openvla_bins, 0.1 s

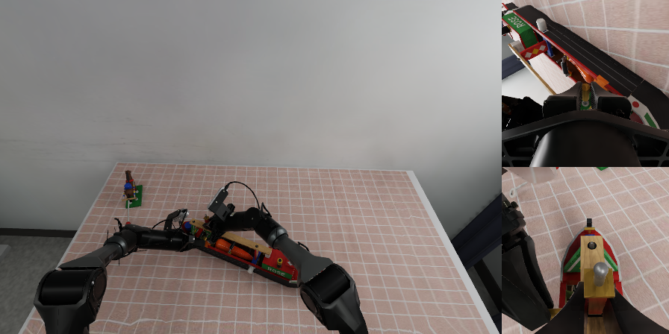R -143 189 879, -72 21 66, 40 -66 64, 10. L -167 252 877, 77 25 59, -64 32 69, 11. Camera 890, 0 -70 -71

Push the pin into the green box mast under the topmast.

128 128 128 128 128 128 0 128 128 128 128 128 128 0
